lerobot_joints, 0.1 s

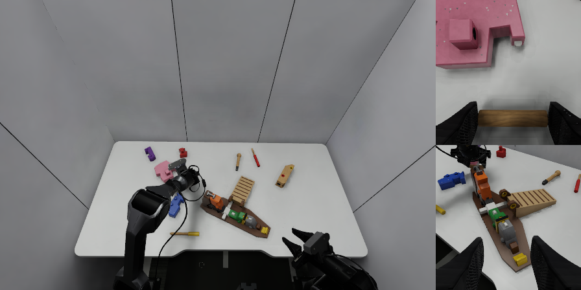R joints 34 13 -16 7 34 -9, 134 -198 217, 71 56 -44, 62 -79 0, 38. L joints -23 119 -74 46 38 -89, 445 207 38, 44 26 -86, 51 -86 0, 59. Camera -101 59 970, 63 -2 -77, 0 -100 2
{"right_j1.pos": 34.1, "right_j2.pos": 13.3, "right_j3.pos": -15.9, "right_j4.pos": 7.2, "right_j5.pos": 34.4, "right_j6.pos": -8.6, "right_grip.pos": 38, "left_j1.pos": -22.7, "left_j2.pos": 119.4, "left_j3.pos": -74.0, "left_j4.pos": 45.7, "left_j5.pos": 38.1, "left_j6.pos": -89.2, "left_grip.pos": 59}

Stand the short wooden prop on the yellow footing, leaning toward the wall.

{"right_j1.pos": 34.1, "right_j2.pos": 13.3, "right_j3.pos": -15.9, "right_j4.pos": 7.2, "right_j5.pos": 34.4, "right_j6.pos": -8.6, "right_grip.pos": 37, "left_j1.pos": -22.8, "left_j2.pos": 118.9, "left_j3.pos": -74.1, "left_j4.pos": 45.8, "left_j5.pos": 38.6, "left_j6.pos": -89.2, "left_grip.pos": 18}
